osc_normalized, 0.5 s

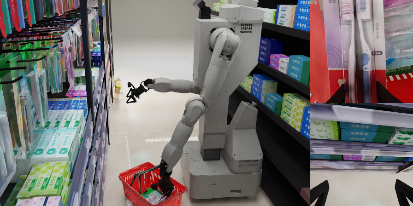R 601 -291 616, 80 -10 -60, -1 -99 16, 89. L 354 275 138, -4 -1 -100, 42 -91 0, 40. Base. Head 0 43. Camera 554 1993 1414, -7 -94 -34, -100 7 0

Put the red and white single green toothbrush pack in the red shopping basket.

[-0.001, -0.005, 0.006, -0.003, -0.001, -0.001, -0.99, -0.006, 0.003, -0.005, 0.006, 0.008, -0.001, -0.22, 0.000, 0.000, 0.000, 0.000, 0.000]
